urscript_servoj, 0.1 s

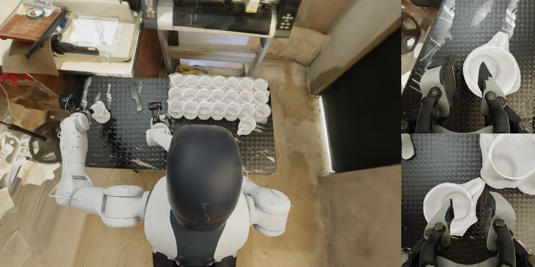R joints -45 -117 29 -56 -82 55 60, 456 219 137, 68 12 -72, 17 -99 0, 39. L joints 74 -32 -86 -71 28 9 -40, 484 654 129, 62 29 -73, 42 -91 1, 26. Camera 30 0 1220, 30 0 -95, 4 -100 1
servoj([-0.7771, -2.0493, 0.5145, -0.9830, -1.4229, 0.9665, 1.0431]) # right
rq_move(172) # right
servoj([1.2963, -0.5539, -1.5089, -1.2340, 0.4943, 0.1647, -0.7055]) # left
rq_move(201) # left

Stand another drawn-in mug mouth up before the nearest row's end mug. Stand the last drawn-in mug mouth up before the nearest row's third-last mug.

servoj([-0.7913, -2.0500, 0.5039, -0.9295, -1.3506, 0.9647, 0.9544]) # right
rq_move(170) # right
servoj([1.2725, -0.5889, -1.4766, -1.1850, 0.5162, 0.1465, -0.6686]) # left
rq_move(170) # left
